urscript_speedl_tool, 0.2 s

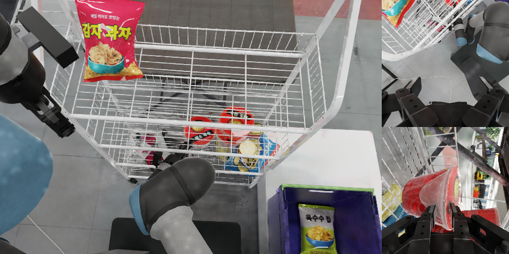R -6 1151 364, 53 35 77, 20 -94 29, 22. L -239 444 197, -3 100 -1, 71 1 -71, 85. Camera 756, 0 93 36, 100 0 0

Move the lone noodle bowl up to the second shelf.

speedl(in_tool([0.000, 0.000, 0.000, 0.00, 0.00, 0.00]), a=5) # right
rq_move(188) # right
speedl(in_tool([0.000, 0.000, 0.000, 0.00, 0.00, 0.00]), a=5) # left
rq_move(0) # left
